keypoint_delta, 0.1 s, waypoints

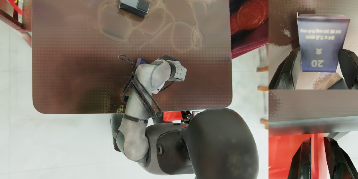R 429 782 -72, -2 71 71, 100 6 -3, 16. L 186 691 119, -53 82 18, -79 -56 23, 50. Camera 728, 20 98 5, 98 -20 0

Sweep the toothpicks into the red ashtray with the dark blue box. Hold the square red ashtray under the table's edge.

R503504498509500500479500500 L529498486513511492496496494
